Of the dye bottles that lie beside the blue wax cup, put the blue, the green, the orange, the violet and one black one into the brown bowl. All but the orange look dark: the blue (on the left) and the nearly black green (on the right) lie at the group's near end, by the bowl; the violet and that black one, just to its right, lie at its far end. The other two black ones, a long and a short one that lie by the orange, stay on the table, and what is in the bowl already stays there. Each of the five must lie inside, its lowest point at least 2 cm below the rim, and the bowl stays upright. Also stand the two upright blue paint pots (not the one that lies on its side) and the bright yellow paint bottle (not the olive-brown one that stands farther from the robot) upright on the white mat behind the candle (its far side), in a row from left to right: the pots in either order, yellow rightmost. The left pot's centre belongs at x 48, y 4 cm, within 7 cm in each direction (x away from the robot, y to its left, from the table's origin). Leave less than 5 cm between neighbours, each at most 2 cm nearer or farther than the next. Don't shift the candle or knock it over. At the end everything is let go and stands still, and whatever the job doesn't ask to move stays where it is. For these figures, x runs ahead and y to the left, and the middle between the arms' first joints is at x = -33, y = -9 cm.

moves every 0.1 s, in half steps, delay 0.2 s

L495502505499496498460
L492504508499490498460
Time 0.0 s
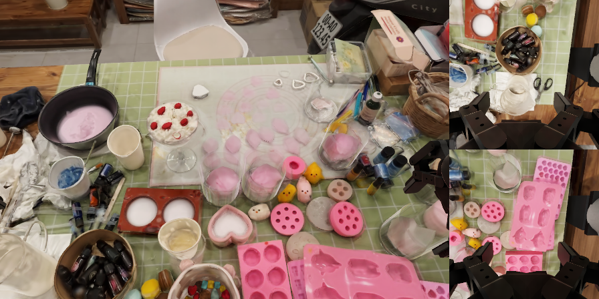C557 R566609290501600496509496400085e576520176 L415606282499600500509500400085e425520165

L483510521500480494460
L477514529500474492460
L468516536497468490470
L469516538497466488479
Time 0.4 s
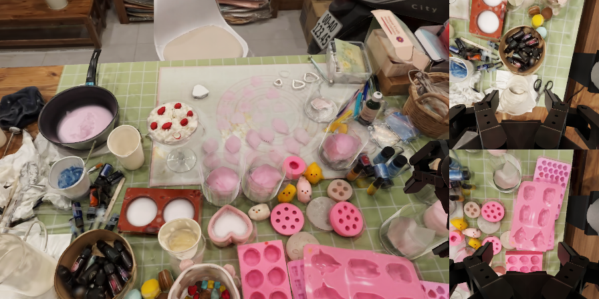C557 R566609290501600496509496400085e576520176 L412608286503600500522500403052e425518169

L470516542497466488489
L469518538497464488500
L469518538495464489500
L470516540495466489500
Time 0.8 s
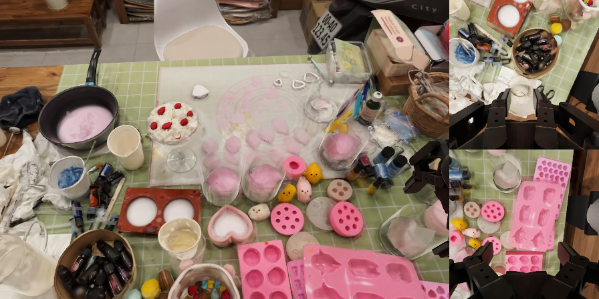C557 R566609290501600496509496400085e576520176 L405612293511599500547494412031e423515181

L468516540495466489500
L468516540493464490500
L467516538493466490500
L470516540493466490500
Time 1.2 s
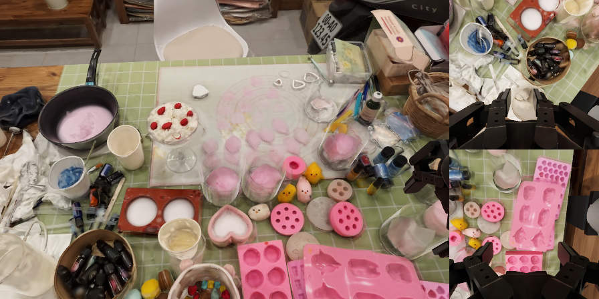C557 R566609290501600496509496400085e576520176 L398615301519598500569486429031e421513193

L469516538490466488500
L469518538489466489500
L471520537489466489500
L474526534489466491500
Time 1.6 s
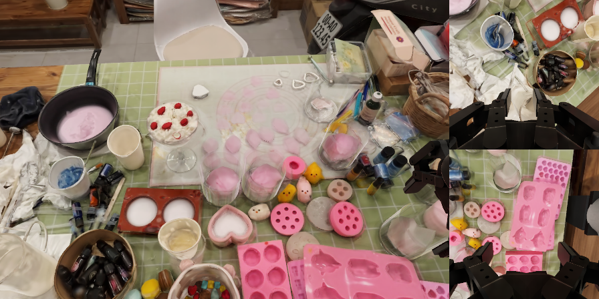C557 R566609290501600496509496400085e576520176 L392619308527596499583476450031e417513206

L476534527489466489500
L478540525489466489500
L480544524487468489500
L482544524487468489500
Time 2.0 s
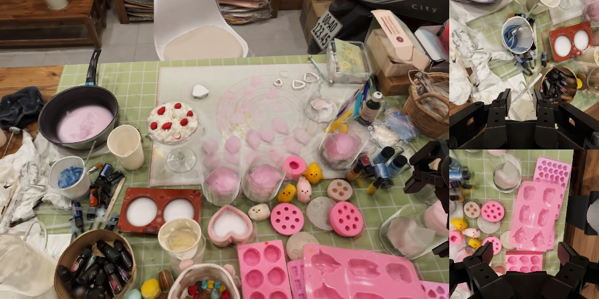C557 R566609290501600496509496400085e576520176 L387626314535594499591466476031e413516218

L482544526487468489500
L479544522487468489500
L483544521485470490500
L489544520485472490500
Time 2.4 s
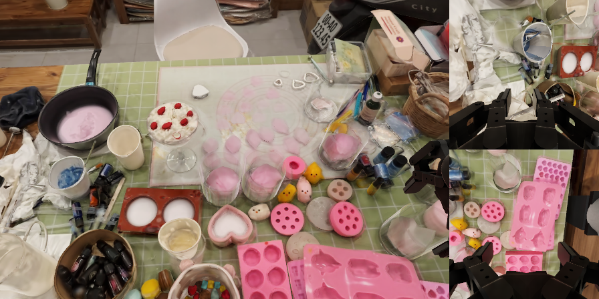C557 R566609290501600496509496400085e576520176 L383636319542591499591458502031e409520229

L504546513490480493500
L517546508495486495500
L533548499498492499500
L544550494
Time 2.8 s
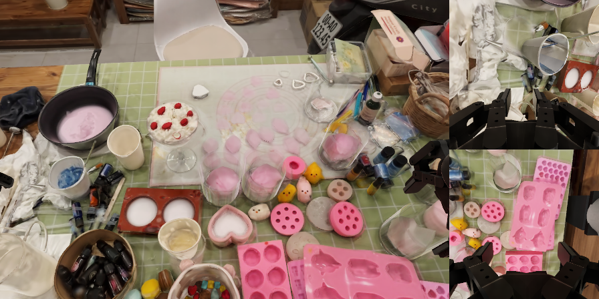C557 R566609290501600496509496400085e576520176 L383646321547588499587454520031e406524236

L543548492
L536540494
L526530495
L520524497
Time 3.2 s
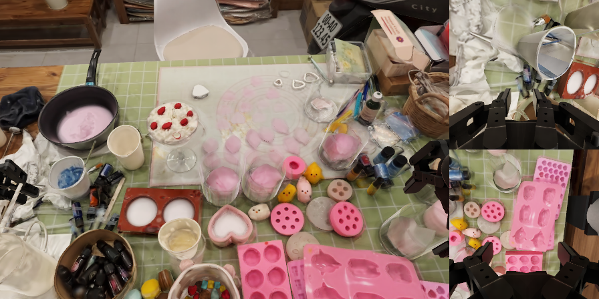C557 R566609290501600496509496400085e576520176 L392655319547588498586454521031e407524239

L518520497
L514518498
L512516499
L510514499
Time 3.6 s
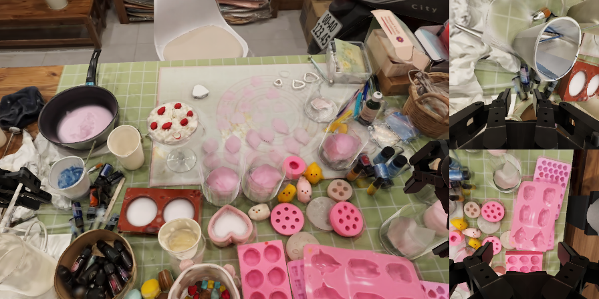C557 R566609290501600496509496400085e576520176 L396659318547588499586454521031e408525240

L506510500
L508510500
L508512500
L510514499
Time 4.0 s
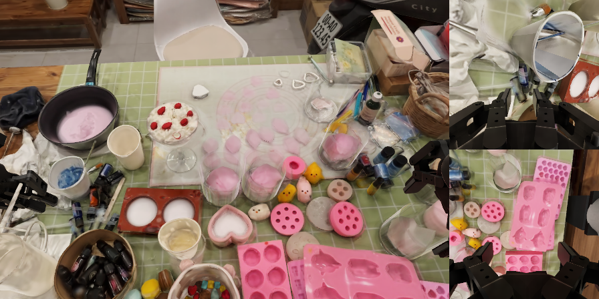C557 R566609290501600496509496400085e576520176 L398661318547588499586454521031e408525241

L504508501
hold
hold
hold
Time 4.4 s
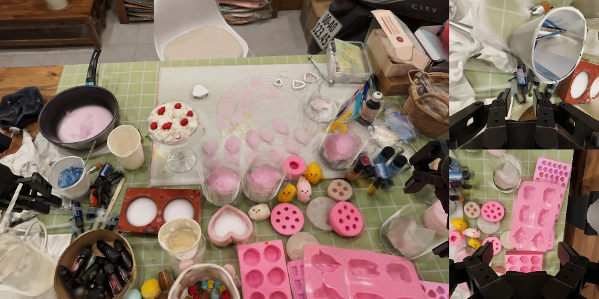C557 R566609290501600496509496400085e576520176 L399663318547588499586454521031e408526241

hold
L502508499
L506514500
L516530500
L521536500
L515528500
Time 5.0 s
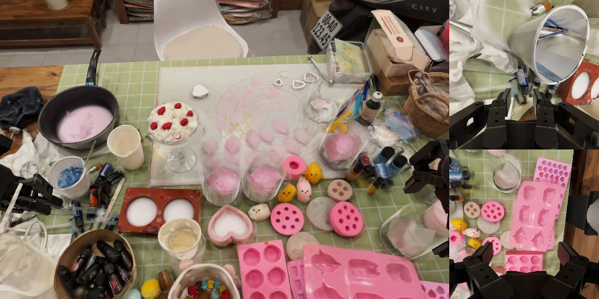C557 R566609290501600496509496400085e576520176 L400665318547588499586454521031e408527242

L510520499
L510518499501500498500
L513522501
L509520502
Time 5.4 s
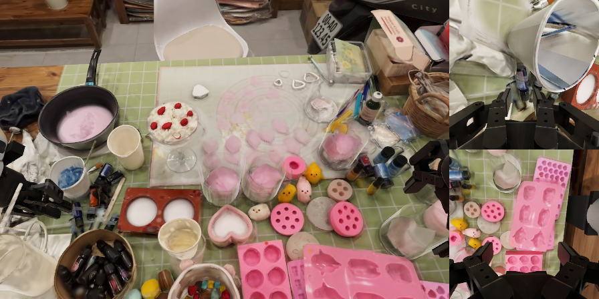C557 R566609290501600496509496400085e576520176 L403670318548588499586454521031e409528245

L505508503
L504508501
L506514500
L508518500
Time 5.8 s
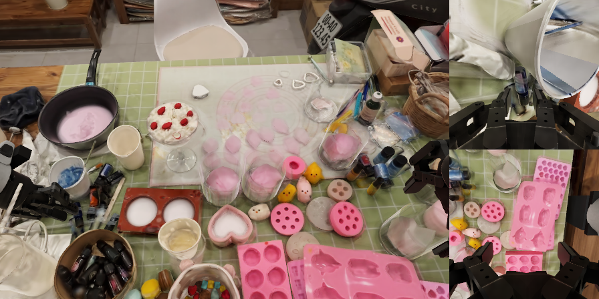C557 R566609290501600496509496400085e576520176 L404672318548588499586453521031e408530247

L506512500
L502506501
L502504501
L502504501501500502469
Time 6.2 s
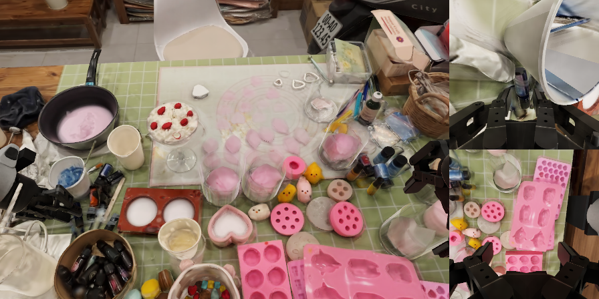C557 R566609290501600496509496400085e576520176 L405675318548588499586453521031e408530248

L502504501501500502469
L502502499500500500473
L502502499500500500482
L499504498500500500485
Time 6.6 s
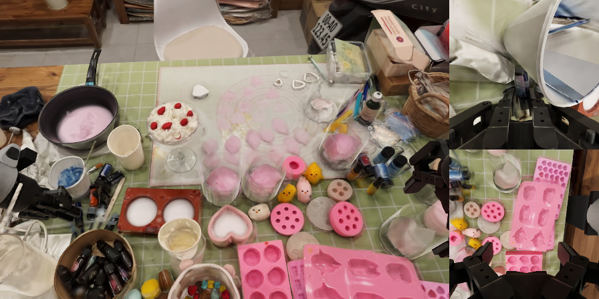C557 R566609290501600496509496400085e576520176 L406675318548588500586454521015e409530248

L499504498500500500485
L499504498500500500485
L499504498
L499504498
L499504498
L499504498
L499504498
L499504498
L499504498
L499504498
L499504498
L499504498
L499504498
L499504498
L499504498
L499504498
L499504498
L499504498
L499504498
L501500498499504498490
L501498498500508494490
L503488495499514488490
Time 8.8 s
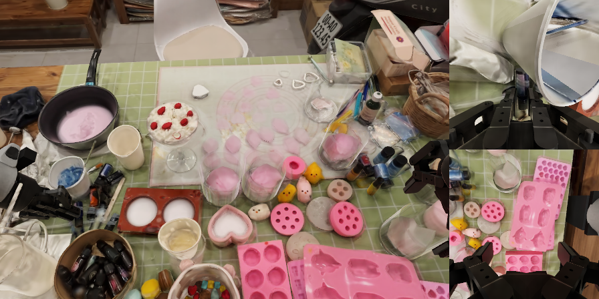C557 R566609290501600496509496400085e576520176 L406675318548588500586453520014e408531248

L503480497499520482490
L504468499502524479490
L504464501502524477490
L505464496495522483490
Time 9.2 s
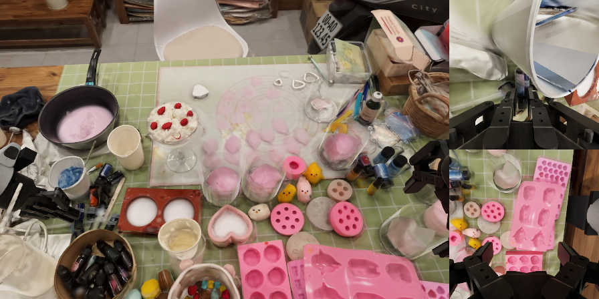C557 R566609290501600496509496400085e576520176 L407672317557582493582443507013e406532249

L506464498491520490490
L506460498482518501490
L507456494475518507490
L505456495472518512490
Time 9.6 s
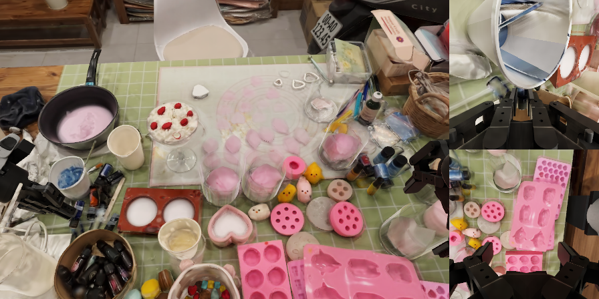C557 R566609290501600496509496400085e576520176 L408665315562576479577437500013e404533250

L505458495472516512490
L510460491477516515490
L519460493484514517490
L535462490496514522490
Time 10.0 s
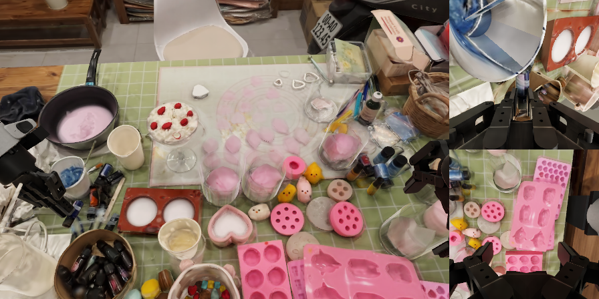C557 R566609290501600496509496400085e576520176 L410657313551575457583444501013e408533251

L544460488505514524490
L549468482511512526490
L548474478514510527490
L535492469520504528490
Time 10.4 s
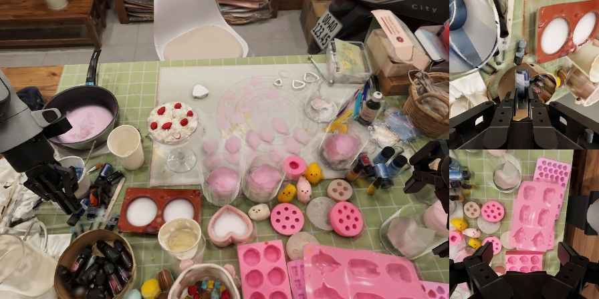C557 R566609290501600496509496400085e576520176 L419651312533582454591458491013e415528245

L527504463523498525490
L516520452529494521490
L511526449531492521490
L510528447533492520490
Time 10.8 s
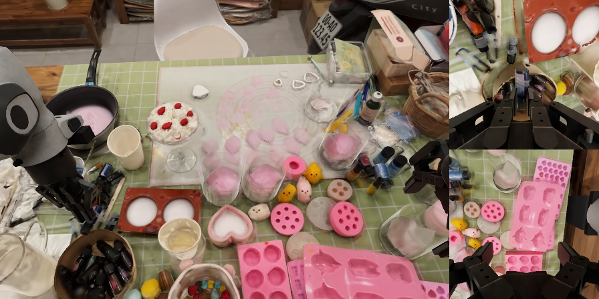C557 R566609290501600496509496400085e576520176 L426652305517593468596477485013e421520231

L509526450530492519490
L505514472518494512490
L503516481513496509490
L503516489512496507490
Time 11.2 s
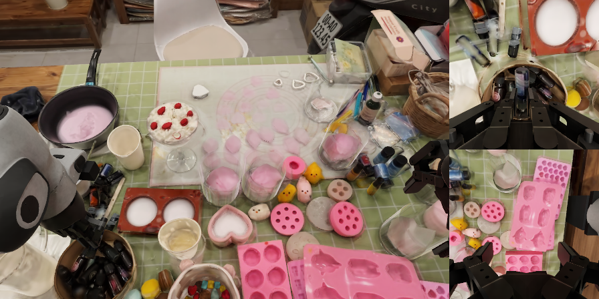C557 R566609290501600496509496400085e576520176 L428658295507599488599492487013e422515219

L507522479515496508490
L503508487507496504490
L499504498504498501490
L498508501
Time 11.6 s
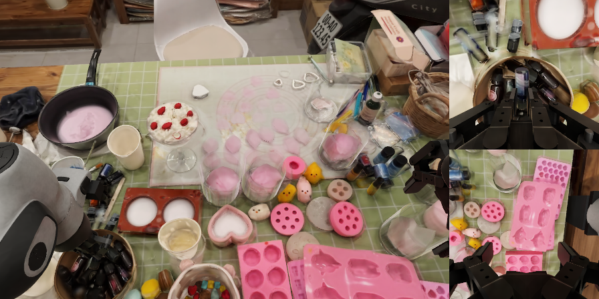C557 R566609290501600496509496400085e576520176 L428663292502600496599497489013e423515217

L501514496502498501490
L501514498
L502508501
L501510502
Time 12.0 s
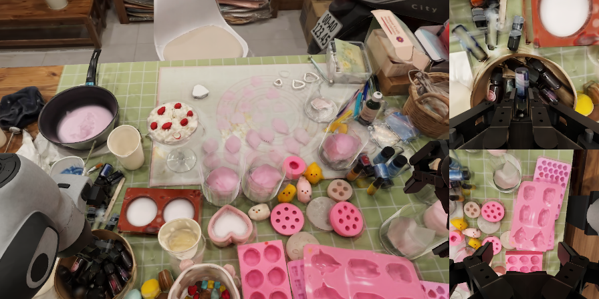C557 R566609290501600496509496400085e576520176 L428665291502600497599498489013e423515219

L501510502
L501506502
L501500502502500501517
L501498502500500500517
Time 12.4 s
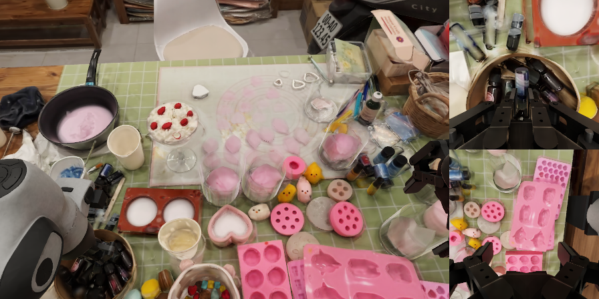C557 R566609290501600496509496400085e576520176 L428667291502600497599498489013e423516221

L501498502500498500517
L501498502500498500508
hold
hold
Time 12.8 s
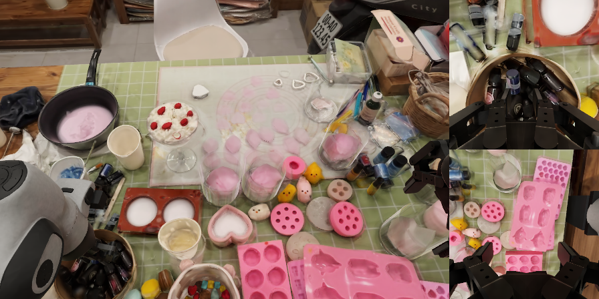C557 R566609290501600496509496400085e576520176 L428667291502600498599498490030e423516221

hold
hold
hold
hold
hold
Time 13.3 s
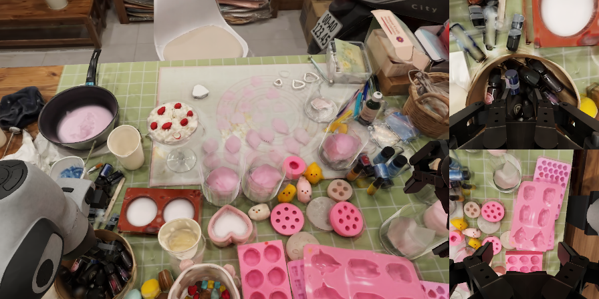C557 R566609290501600496509496400085e576520176 L428667291502600498599498490030e423516220

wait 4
L500490500
L500482500
L500466506500500500492
L497460513500500500492
L496464530500502500495
L493474541
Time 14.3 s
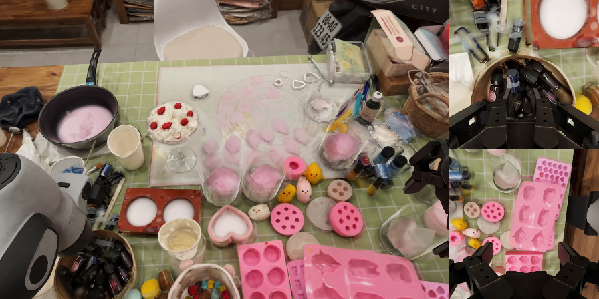C557 R566609290501600496509496400085e576520176 L428661293502600498599498490022e423515217

L492486552498502499500
L490492555497502497500
L491504557497506490500
L493514550496512485500
